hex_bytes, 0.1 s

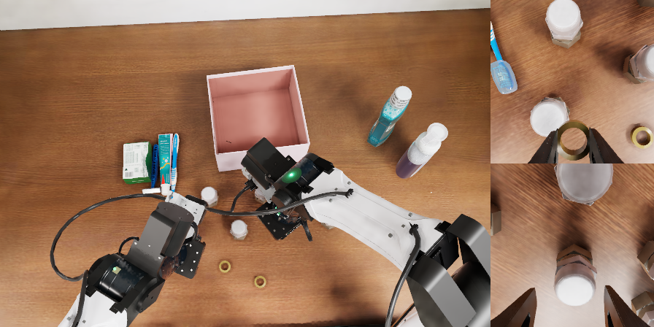R 57 831 221, -3 100 3, 79 0 62, 44. L -124 808 179, 18 87 46, 93 0 -37, 20. Camera 894, -2 93 37, 100 2 0

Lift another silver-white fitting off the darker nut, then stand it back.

7FE80080C7FC7F680088D800800800800800800E7D
